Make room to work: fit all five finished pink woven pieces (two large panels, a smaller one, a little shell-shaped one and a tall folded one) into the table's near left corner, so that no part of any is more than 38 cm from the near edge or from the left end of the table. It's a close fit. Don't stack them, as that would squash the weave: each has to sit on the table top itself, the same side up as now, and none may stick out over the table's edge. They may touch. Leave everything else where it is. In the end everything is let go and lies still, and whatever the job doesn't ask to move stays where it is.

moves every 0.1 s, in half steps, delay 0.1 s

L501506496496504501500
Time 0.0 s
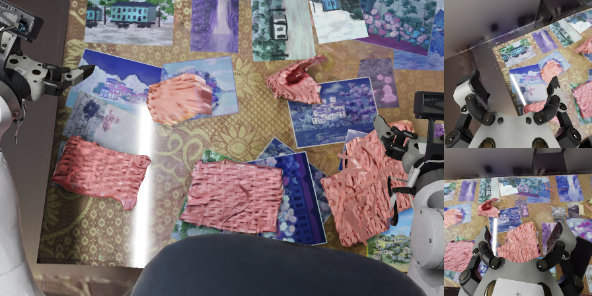C577 R584707311504556583600501495121e573704188 L438704339534558574590502457121e431700222

L503510489494510502500
L504518480490520508500
L501528470485528511500e420478499
L501534466481530513500e401468499
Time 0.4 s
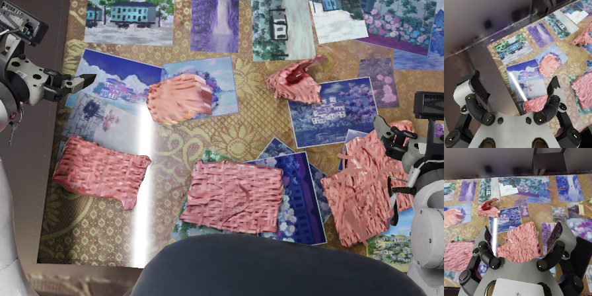C577 R584707311504556583600501495121e573704188 L439707336540562567585502447121e427698223

L498540461480532515500
L502540461482534516500
L502538461483534518500e419456510
L503536463483534518494e413446512
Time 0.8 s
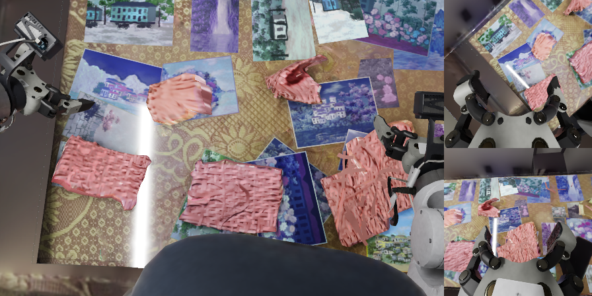C577 R584707311504556583600501495121e573704188 L440714328547574548570502429121e411692224

L499540460484534520494
L501540460485532520495
L503536463487532519500e444450523
L503534465488534521500e442442528
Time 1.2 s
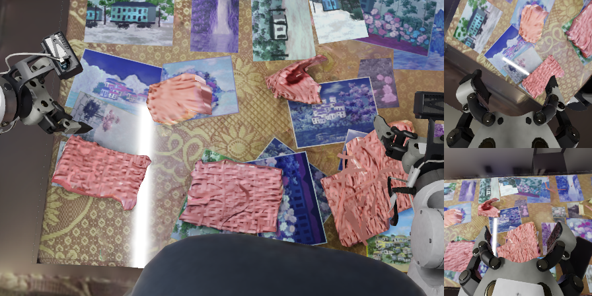C577 R584707311504556583600501495121e573704188 L441721320546584529551502414115e399684227

L498536463489536523500
L503534463490534522500
L503534463492532521500e471460528
L505532465493534523495e472456530
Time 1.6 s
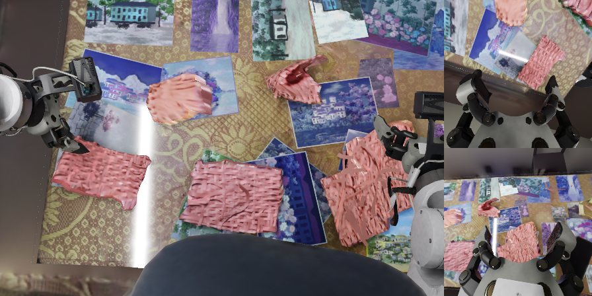C577 R584707311504556583600501495121e573704188 L441728313537592512529501404115e392676232

L498532463494536525495
L505532465497534524495
L506532466499534523500e492480521
L508530466499532522500e491476524
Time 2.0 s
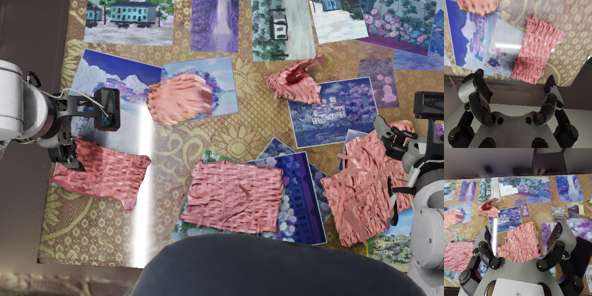C577 R584707311504556583600501495121e573704188 L441735305522597502505500400109e389671237

L501526470500530519500
L503520478501522515500
L503516482502516512500
L506512485501516510500e491478518
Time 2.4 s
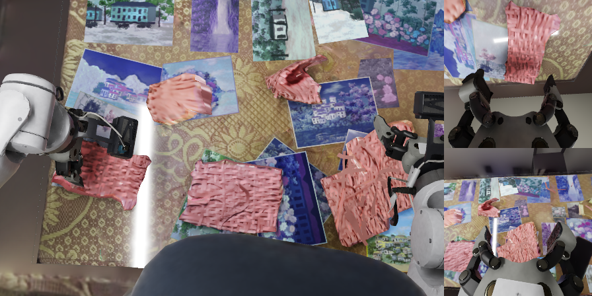C577 R584707311504556583600501495121e573704188 L442740300510599499487500401109e388668240

L504510486501514508500e490474520
L497508492503512508500
L501508491502510506500
L503508489502510506500
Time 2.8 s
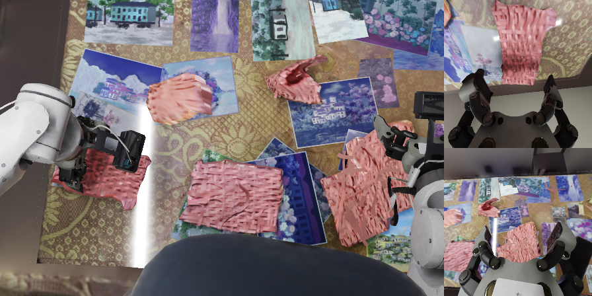C577 R584707311504556583600501495121e573704188 L442743297504600499478500403109e387665243

L503510489502510506500e496478518
L503508489500508506500e493472523
L496500499501506504500
hold
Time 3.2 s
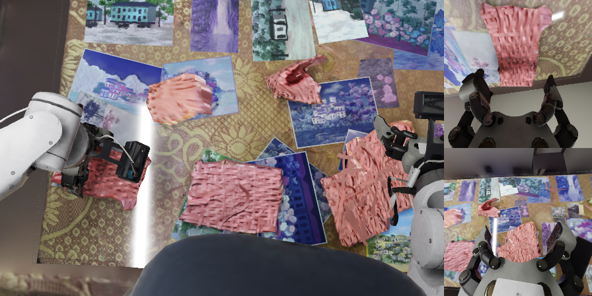C577 R584707311504556583600501495121e573704188 L442744295501600499473499404109e386663244

hold
hold
hold
L500508500
L502516499
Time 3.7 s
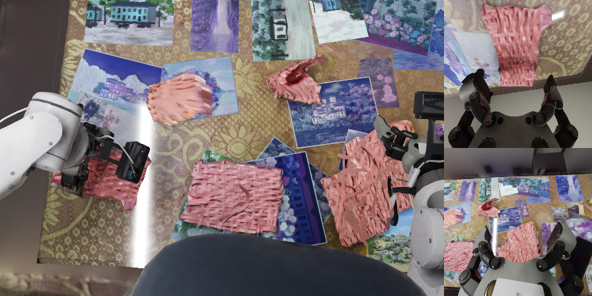C577 R584707311504556583600501495121e573704188 L442744296501600500472500404109e386663245

L503532497
L503544497498498501500e507500515
L502548493e506496519
L498542501
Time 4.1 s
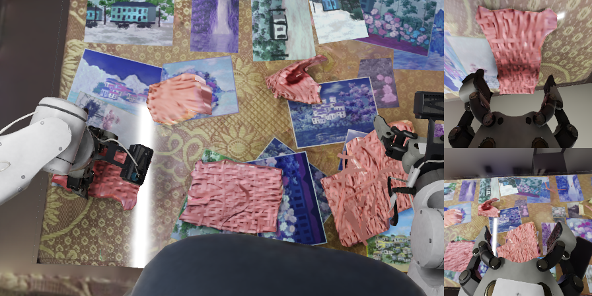C577 R584707311504556583600501495121e573704188 L443752295501600499472500404109e388664246

L498530501500500500489
L502522499500498500489
L499514498498502501486e501488516
L500508500498506501492e499480522
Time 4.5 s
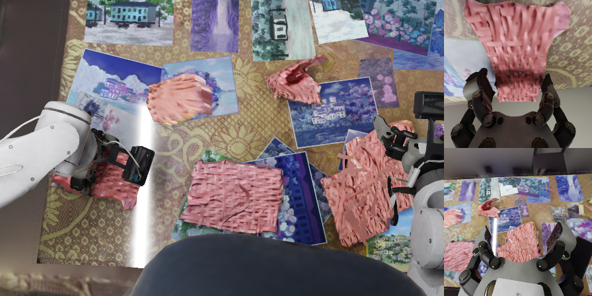C577 R584707311504556583600501495121e573704188 L443756296501600500472500404098e389665247

L492502509501516502494
L492500515501522502500
L491502518500530500500
L493502523500534500500e502448550
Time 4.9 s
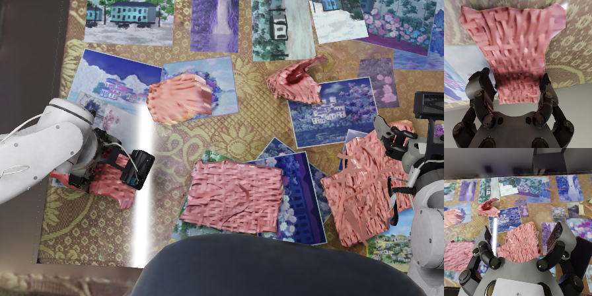C577 R584707311504556583600501495121e573704188 L443756297501600499459500409093e389661251

L484502527501536504500
L478502530502538506500
L480502528501538504500
L480502530501538504500
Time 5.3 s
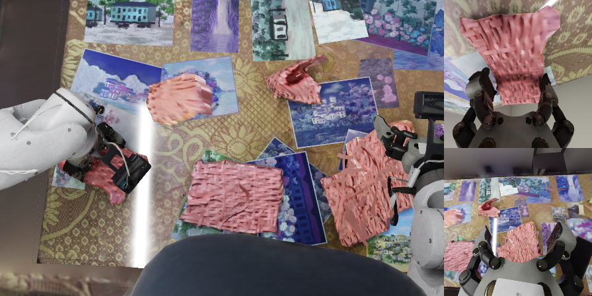C577 R584707311504556583600501495121e573704188 L443756302501600499437500423093e390652260

L484502528501538502500
L486502528501538502500
L485502526501538502500
L487502525501538502500e521466533
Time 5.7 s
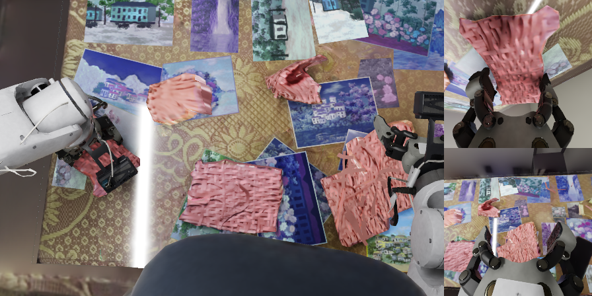C577 R584707311504556583600501495121e573704188 L440756307501600499418500443092e393646266

L485502526501538502500e521464533
L482502527501538504500
L481502525501538502500
L485502524501538502500
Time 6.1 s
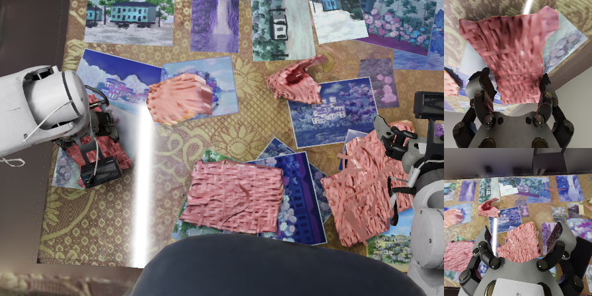C577 R584707311504556583600501495121e573704188 L438756313501600499404500472092e397640271

L483502525501536502500
L486502521501532502500
L488502515501522502500
L490502509499518503500
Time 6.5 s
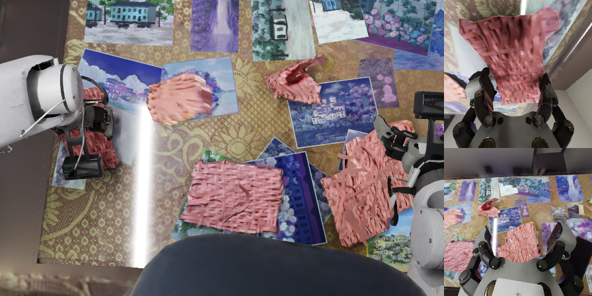C577 R584707311504556583600501495121e573704188 L436756317500600500400500492092e399638274

L489502512499520503500
L490502514500522500500
L492502509500514500500
L492502507501512502500
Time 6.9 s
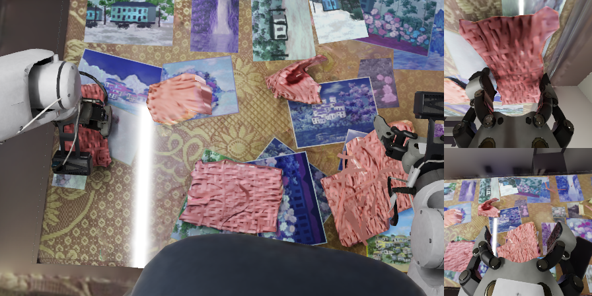C577 R584707311504556583600501495121e573704188 L435756319500600500400500505092e400637275

L492504507501516502500
L493502504500510500500
L494502502
L496502499
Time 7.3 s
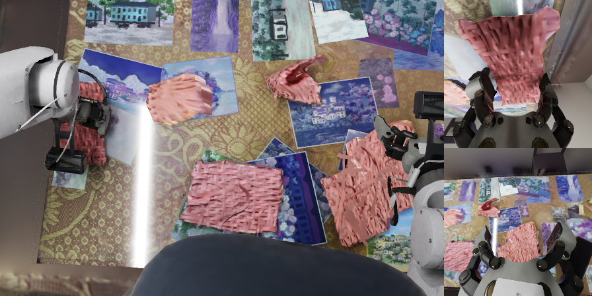C577 R584707311504556583600501495121e573704188 L435756320500600500401500513092e401636275

L496502499
L497502499
L497502499
L497502499
L497502499
L497502499499502503508
L497502499499502503508
L497498499500500500511
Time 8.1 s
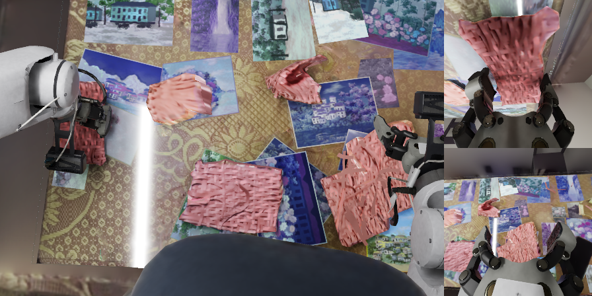C577 R584707311504556583600501495121e573704188 L434756320500600500401500513096e401636276

L498490501500500500507
L501470502
L503452501
L512446498500494500500
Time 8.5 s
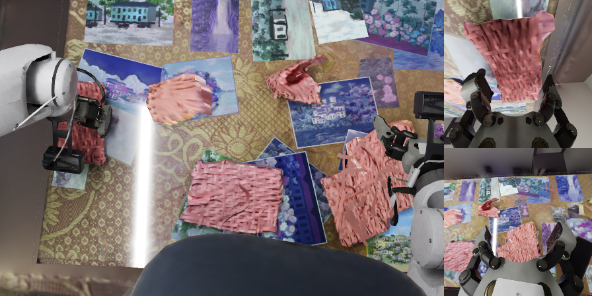C577 R584707311504556583600501495121e573704188 L434753320499600499401499513105e400635275

L520450491500486500500
L542466482501476497500
L553482474501468497500
L563494467499466498500
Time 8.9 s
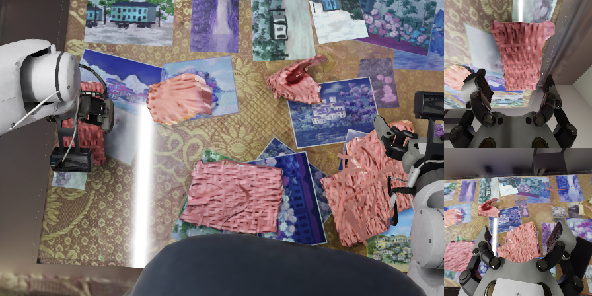C577 R584707311504556583600501495121e573704188 L439745318499600500400499499105e397632273

L563500462499464498500
L569502460499464498505
L568502458497462499505
L569502460497462497505
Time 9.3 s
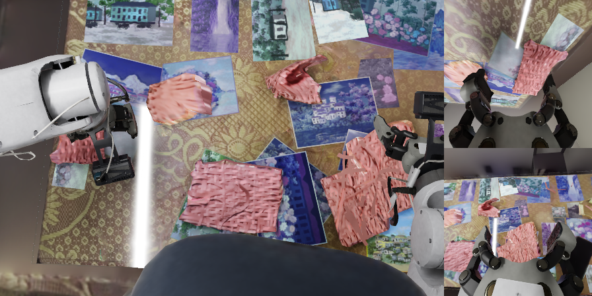C577 R584707311504556583600501495121e573704188 L450744311499600500404499471108e398636273

L566500463499464498500
L560498465500464500500
L561498463500464500500
L565500460497462499500e535506522
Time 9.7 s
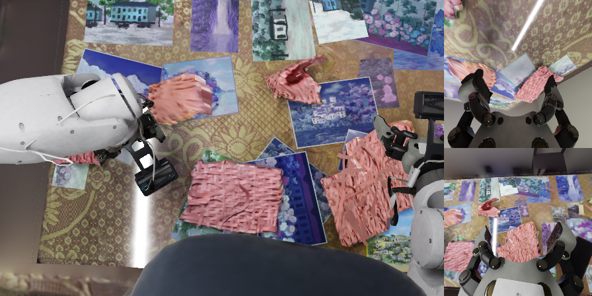C577 R584707311504556583600501495121e573704188 L462744304499600500417500445111e403638277

L566500459497462499500e544494530
L560498465501464502505
L562498465500464500505
L563500462499464498505
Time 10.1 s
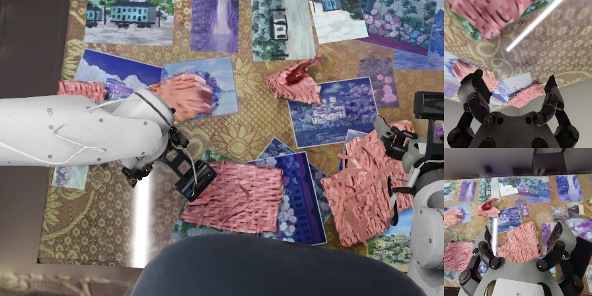C577 R584707311504556583600501495121e573704188 L475744297500600500437500423114e411639281

L563500462499464498500
L563500460498464501500
L561500461498466501500
L540500474499480498500
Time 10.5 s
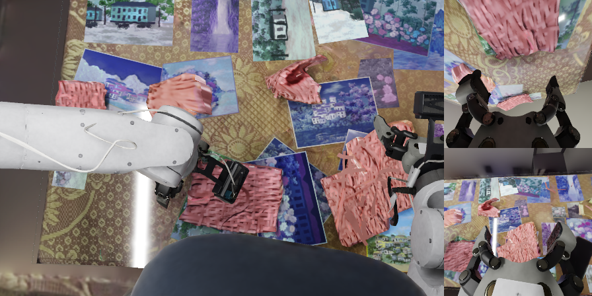C577 R584707311504556583600501495121e573704188 L486744290499600500461500408117e418643284

L534502480499482498500
L534500480500478500500
L535500478497482499500
L526500483497486499500e515520499
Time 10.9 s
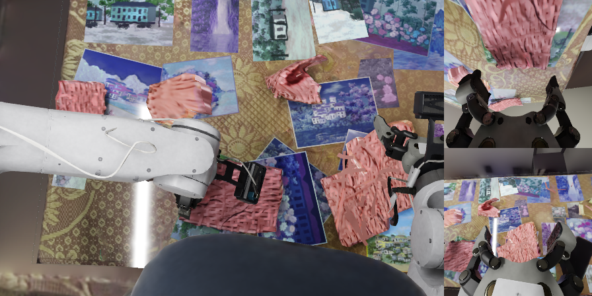C577 R584707311504556583600501495121e573704188 L493744286500600500475500403117e423646285

L516500491500492500500
L516500491500492500500
L516500491500492500500
L516502491499492498500
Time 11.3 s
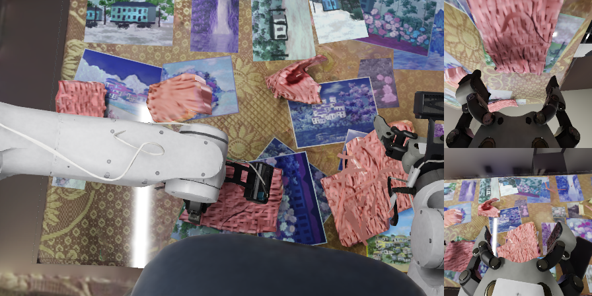C577 R584707311504556583600501495121e573704188 L496744284500600500482500402117e425649285

L516502491499492498500
L516500491500492500500
L516500491500492500500e519496506
L511500494e513490506
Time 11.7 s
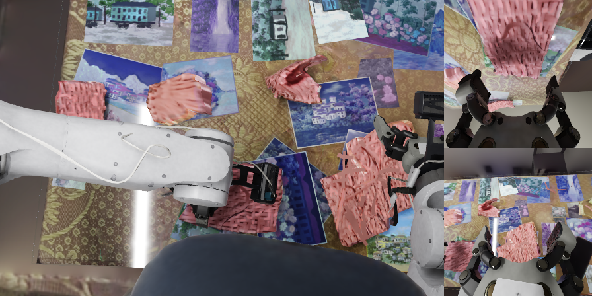C577 R584707311504556583600501495121e573704188 L499744283500600500488500401117e427650285

L504500501
hold
hold
hold
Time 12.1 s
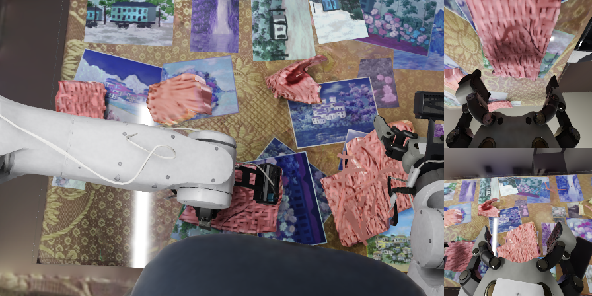C577 R584707311504556583600501495121e573704188 L500745282500600500489500401117e429649286

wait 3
L500508500
L500518500
L498534501
L497540497
L496536495
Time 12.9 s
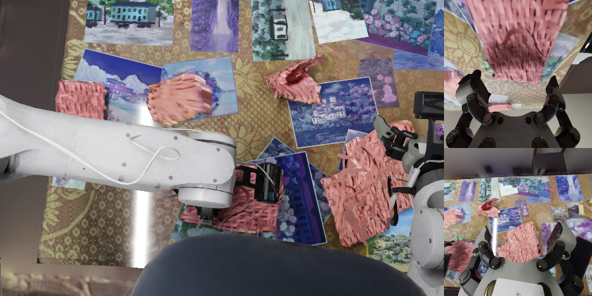C577 R584707311504556583600501495121e573704188 L500749283501600500490500401117e430650286

L499522496
L499518498
L499520498
L499520496
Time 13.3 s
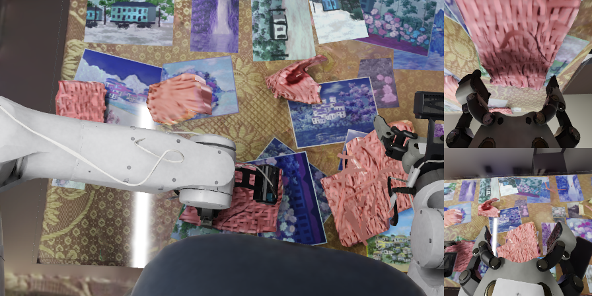C577 R584707311504556583600501495121e573704188 L500753283501600500490500401117e431652285

L499518496
L499514496
L499514496
L499514496
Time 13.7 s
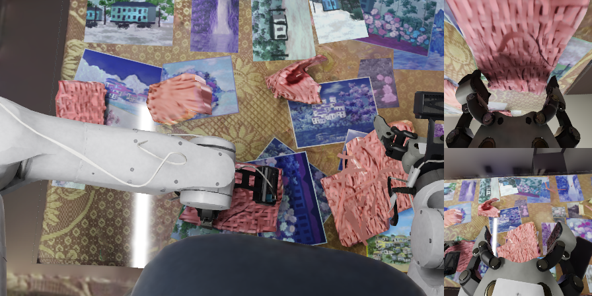C577 R584707311504556583600501495121e573704188 L500756283501600500490500401118e432654285

L499512496
L496510495
L496506495
L496506495
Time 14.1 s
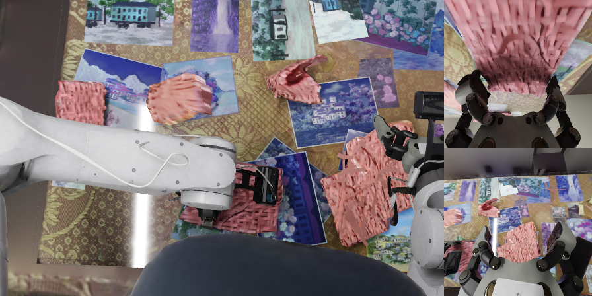C577 R584707311504556583600501495121e573704188 L500757283501600500490500401119e432654284

L496506495
L496506495
L496506495
L496506495
L496506495
L496506495
L496506495
L496506495
L494504494
L492504494
L476504491498498501500
L463504489
L442506485499496503500
L431506483
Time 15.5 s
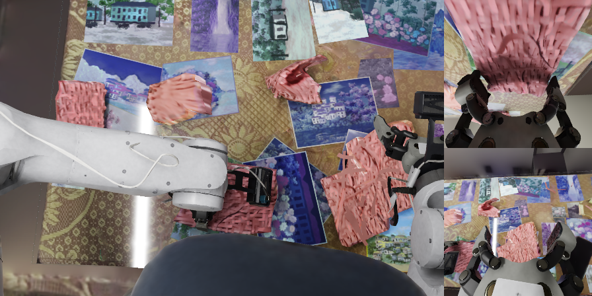C577 R584707311504556583600501495121e573704188 L496757282501600500491500400119e428654284

L422506480499494503500
L417504479499494503500
L417504477499494503500e426496468
L417506477499494503500e427496463
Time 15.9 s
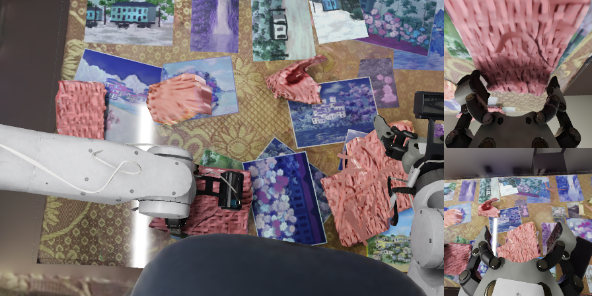C577 R584707311504556583600501495121e573704188 L483757279501600501494501400119e416651281

L420506474496494501500
L419506472496494501500
L417506473497494503500
L417506473497496503500
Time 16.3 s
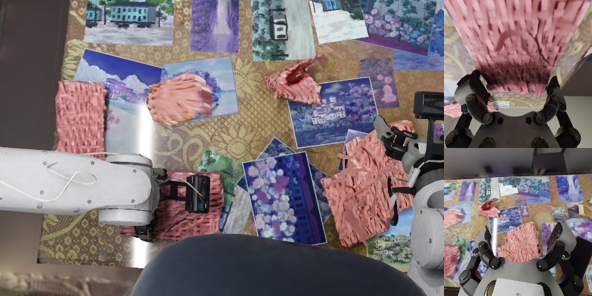C577 R584707311504556583600501495121e573704188 L467757276502600501499501400119e401648273

L415504473497496503500
L415504473497494503500
L416504475499494503500e443484441
L417504477e446484438
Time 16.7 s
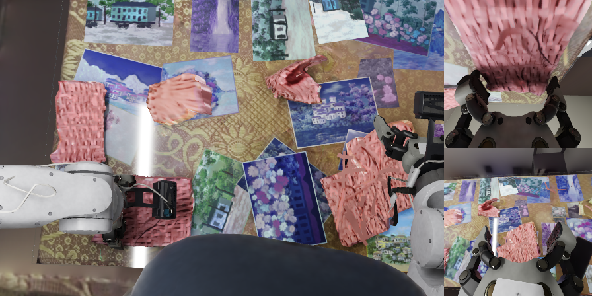C577 R584707311504556583600501495121e573704188 L454757273501600501502501400120e392644265

L422504473496494501500
L431504476497494503500
L447506480
L456504481
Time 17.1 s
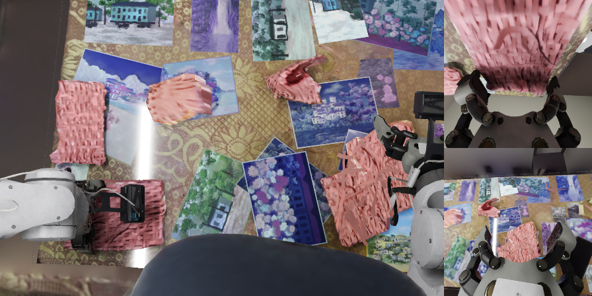C577 R584707311504556583600501495121e573704188 L440757271501600501505501400120e384641255

L460504482
L463504483498498501500
L470504485
L473504484
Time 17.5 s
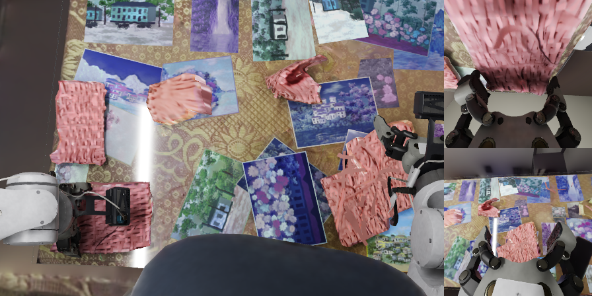C577 R584707311504556583600501495121e573704188 L434757269501600501505501400120e381638251

L479504486
L479504486496498501500
L479504486
L477504487
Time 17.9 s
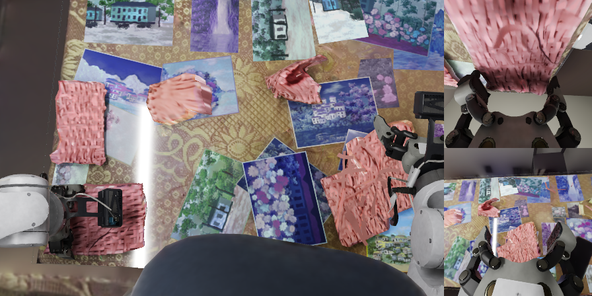C577 R584707311504556583600501495121e573704188 L431757269502600501506501400120e379637248

L479504488
L484504490
L491504490
L493504492
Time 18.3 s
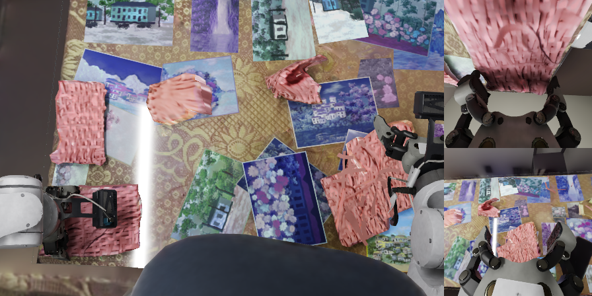C577 R584707311504556583600501495121e573704188 L429757268502600500507500400120e379636247

L493504492
L493504492
L493504492
L493504492
L493504492
L491504492499502503500
L491504492499506503500
L491504492499510503500
L492502494498510501500
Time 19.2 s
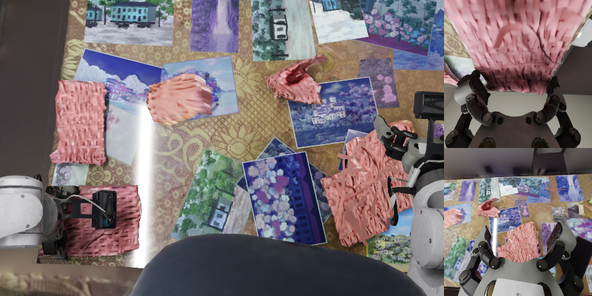C577 R584707311504556583600501495121e573704188 L429757268501600501504501400120e378636247

L494502494498510501500
L494502496498508501500
L494502496
L496502495
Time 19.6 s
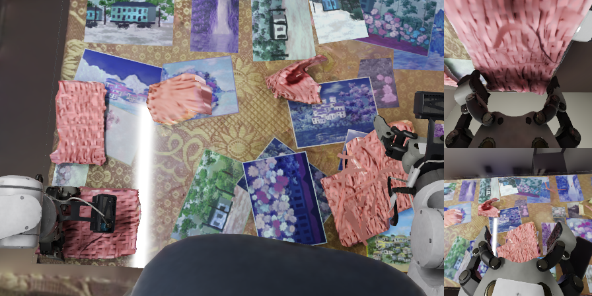C577 R584707311504556583600501495121e573704188 L428757268501600500498500400120e378636247

L496502495
L496502495
L496502495
L496502495
L496502495
L496502495
L496502495499498503500
L497502497
L497502497498496501500
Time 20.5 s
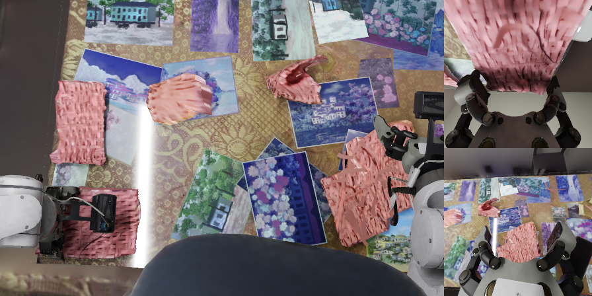C577 R584707311504556583600501495121e573704188 L428757268501600500499500400120e378636247

L497500497498494501500
L497500497
L497502497
L497502497
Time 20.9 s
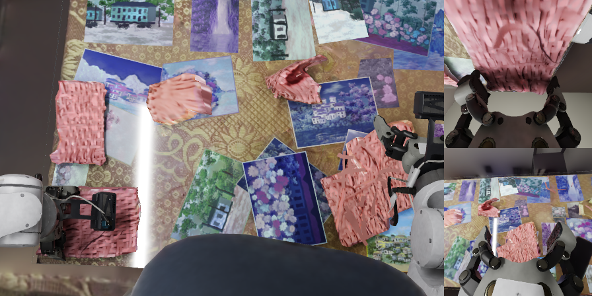C577 R584707311504556583600501495121e573704188 L428757268501600500501500400120e378636247

L497502497
L497502497
L497502497
L497502497
L497502497
L497500497
L497498497
L497480497
L497462497
L504448505
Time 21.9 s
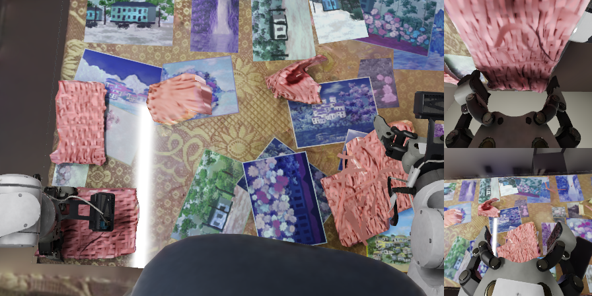C577 R584707311504556583600501495121e573704188 L428755267500600499501499400119e378635246

L508442512
L522456529502496499500
L535472541502494499500
L545488554502494499500
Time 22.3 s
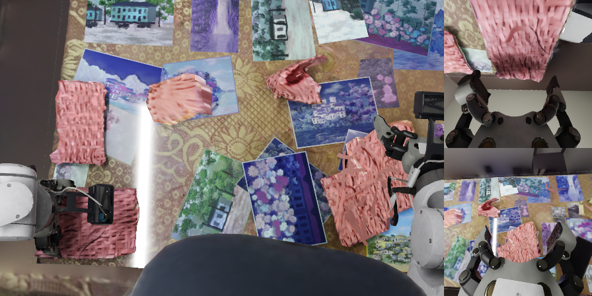C577 R584707311504556583600501495121e573704188 L430746270500600499504499400118e377633243

L545496561502492499500
L546498563502492499500
L546498563502494499500
L548498562502494499493
